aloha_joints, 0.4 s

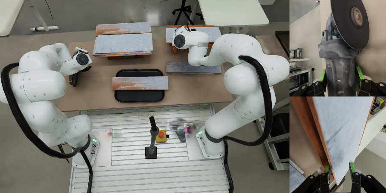R joints 23 -3 -9 -132 -73 137 -2, 605 -374 157, 59 -52 -62, 70 -5 71, 46. L joints 19 -3 -11 -146 78 156 -55, 516 504 33, 41 46 -79, -1 -86 -51, 66. Camera -229 18 1069, 42 -1 -91, -6 -100 -2
[0.336, -0.051, -0.200, -2.548, 1.359, 2.717, -0.962, 0.76, 0.402, -0.048, -0.151, -2.304, -1.275, 2.399, -0.041, 0.52]

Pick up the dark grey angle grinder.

[0.339, -0.052, -0.199, -2.547, 1.370, 2.717, -0.971, 0.24, 0.427, -0.192, -0.132, -2.371, -1.162, 2.336, -0.178, 0.52]
